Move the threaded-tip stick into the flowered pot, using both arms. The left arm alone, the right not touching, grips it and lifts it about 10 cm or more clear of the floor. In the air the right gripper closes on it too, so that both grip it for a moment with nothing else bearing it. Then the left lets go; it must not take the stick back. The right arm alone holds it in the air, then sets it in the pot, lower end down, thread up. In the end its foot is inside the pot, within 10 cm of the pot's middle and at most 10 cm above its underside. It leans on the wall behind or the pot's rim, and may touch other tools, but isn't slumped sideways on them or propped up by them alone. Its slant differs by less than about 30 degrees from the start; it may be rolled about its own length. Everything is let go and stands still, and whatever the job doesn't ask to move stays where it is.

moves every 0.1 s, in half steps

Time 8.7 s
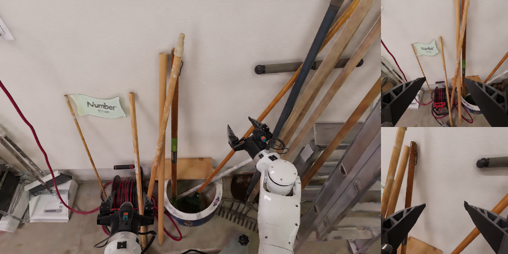C552 R547668388467510594594495534087e547663252 L454670321487542590598520505088e410644206

L504494520500504500468
L508488541500508498468
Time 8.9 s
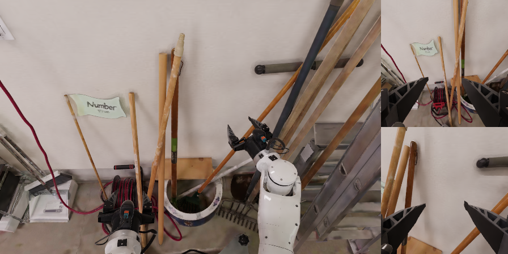C552 R547668388467510594594495534087e547663252 L455670322488542590598520503077e410644207

L509476573500510498479
L513472596500512498495
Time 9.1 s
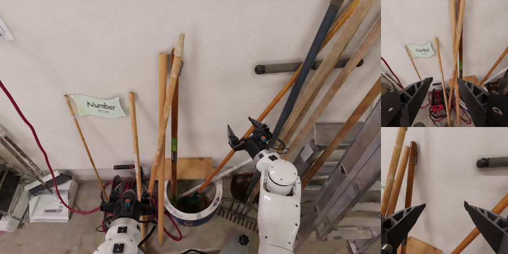C552 R547668388467510594594495534087e547663252 L457668331494543590598519498056e411648214

L517462618502518496500
L520464630503524494500
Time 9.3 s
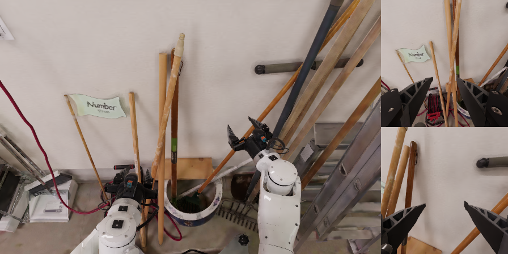C552 R547668388467510594594495534087e547663252 L460666343502544590598517489056e412650224

L518462636503530494500
L518466636501534494500
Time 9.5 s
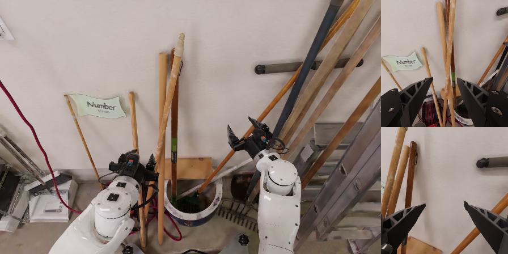C552 R547668388467510594594495534087e547663252 L462663353512543589597514480056e411650232

L518470636501538494500
L522476635501540494500
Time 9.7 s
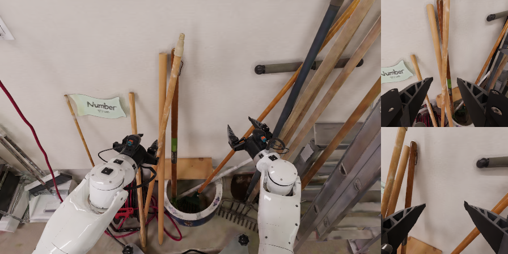C552 R547668388467510594594495534087e547663252 L466661366526543586593511466056e409647244

L519488620500530496500
L518496606500522496500
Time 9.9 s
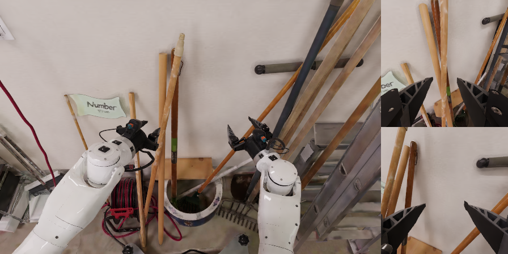C552 R547668388467510594594495534087e547663252 L469659381539542582588509453056e410642258

L521506576500512498500
L511508555
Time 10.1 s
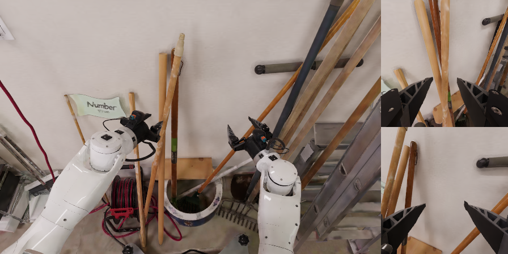C552 R547668388467510594594495534087e547663252 L470660388542542581586509450056e413640264

L512508525
L503502508
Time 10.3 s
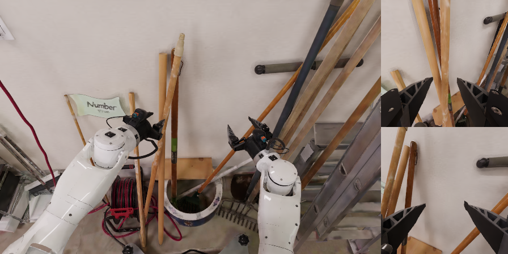C552 R547668388467510594594495534087e547663252 L471661390542542580586509450056e414640266

hold
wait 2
L507504511500502500491
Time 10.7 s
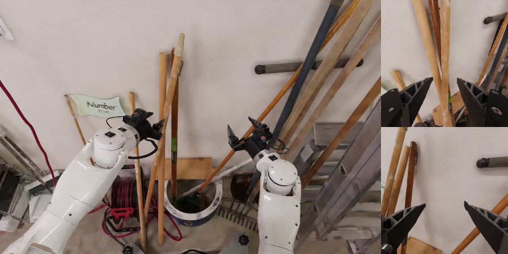C552 R547668388467510594594495534087e547663252 L471661390542542580586509450054e415640266

L514508521500502500491
L521516536500500500494
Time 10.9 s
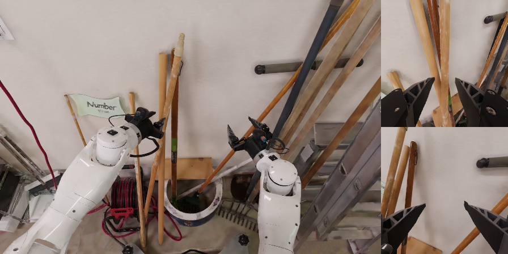C552 R547668388467510594594495534087e547663252 L473662393542542580586509450048e417640269

L526522547
L528526549
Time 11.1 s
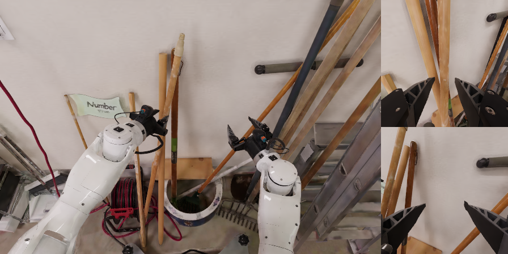C552 R547668388467510594594495534087e547663252 L475664396542542580586509450047e420640271

L526526549
L517520536
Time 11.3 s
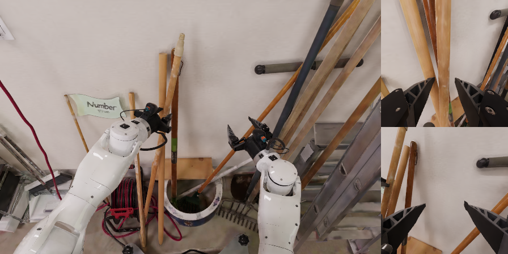C552 R547668388467510594594495534087e547663252 L478667402542542580586509450047e425639276

L512514525
L503506512498500500460
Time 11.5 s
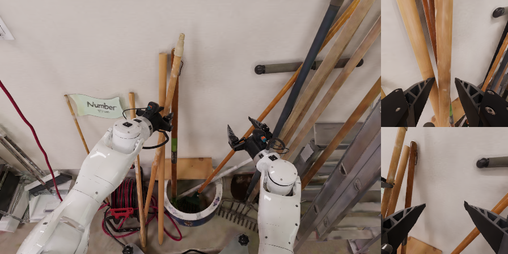C552 R547668388467510594594495534087e547663252 L479668404542542580586509450041e427638278

L504502504498500500460
L500500502500500500466
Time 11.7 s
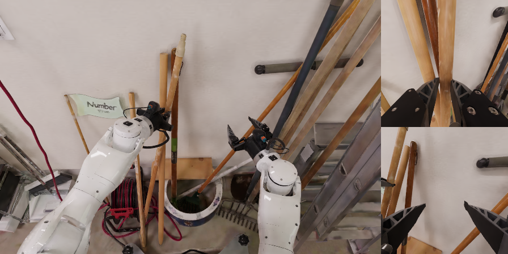C552 R547668388467510594594495534087e547663252 L479668404543542580586509450022e427638278

L500500500500500500479
L498500500500500500479
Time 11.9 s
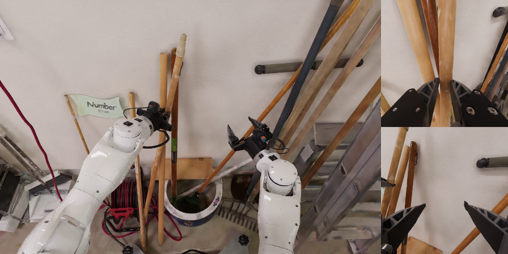C552 R547668388467510594594495534087e547663252 L479668404543542580586509450020e427638278

L498500500500500500480
L498498500500500500481
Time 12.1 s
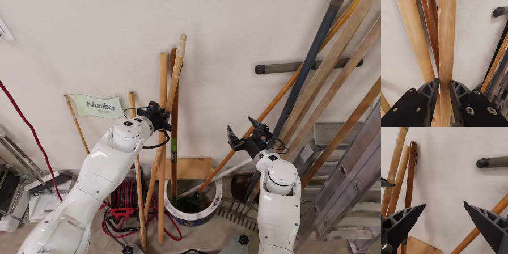C552 R547668388467510594594495534087e547663252 L479668404543543580586509450020e427638278

L498498500500500500480
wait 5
L496492498500500498490
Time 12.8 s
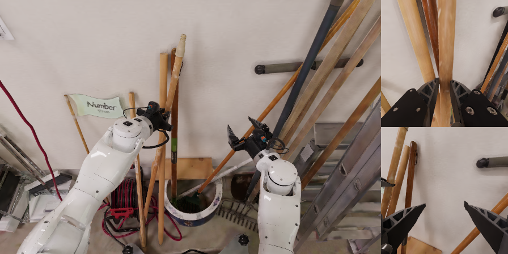C552 R547668388467510594594495534087e547663252 L479668404543543580586508450020e427638278

L492482497502500496490
L488470495503500494490
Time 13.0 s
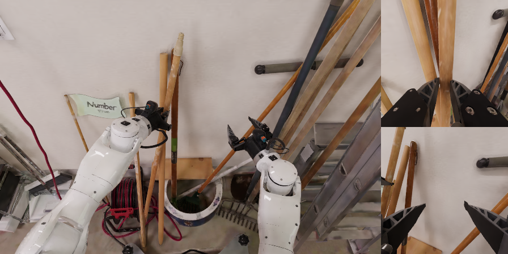C552 R547668388467510594594495534087e547663252 L478666404543542580586507450020e425638278

L485462491503500492490
L479452488503500492490
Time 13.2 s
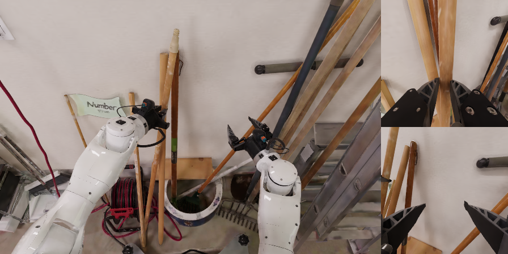C552 R547668388467510594594495534087e547663252 L476662403544540580586505450020e423638276

L475448486505502492490
L471440485505502490490
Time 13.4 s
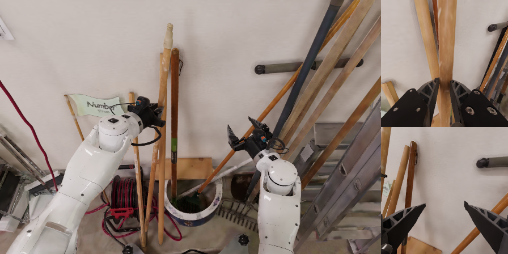C552 R547668388467510594594495534087e547663252 L473657401546538580586504449020e420637275

L467438483505500490490
L464430481505500490490
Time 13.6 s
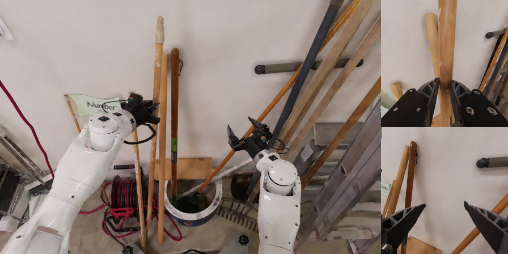C552 R547668388467510594594495534087e547663252 L470652400547536581586502449020e418637273

L462426478505500490490
L458416476505500490490
